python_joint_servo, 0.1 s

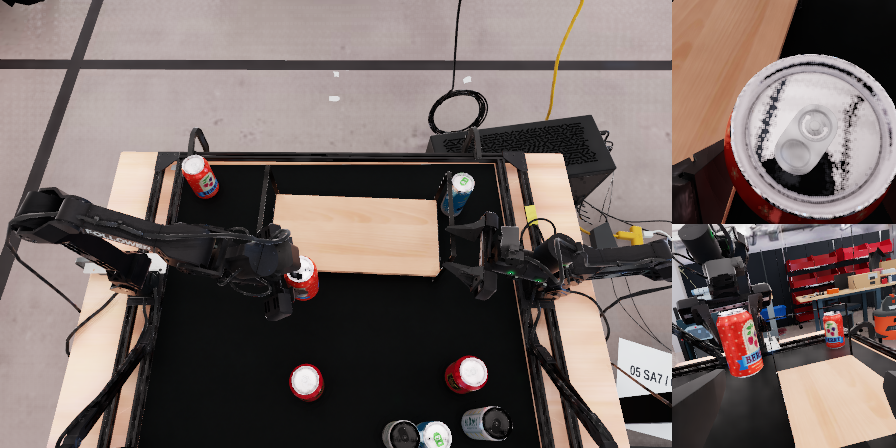R joints 7 0 -1 6 19 8, 29 -222 209, 22 97 9, 96 -20 -17, 80. L joints -10 81 59 -27 -14 -15, -24 76 181, 13 -67 -73, -98 -18 -1, 66. Camera -306 -10 1045, 42 2 -91, 1 -100 -1
right.servo_j([0.120, -0.005, -0.024, 0.103, 0.336, 0.144])
right.gripper.move(0.080)
left.servo_j([-0.172, 1.416, 1.022, -0.465, -0.245, -0.262])
left.gripper.move(0.066)

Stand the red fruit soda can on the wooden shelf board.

left.servo_j([-0.104, 1.517, 1.103, -0.430, -0.212, -0.215])
left.gripper.move(0.025)
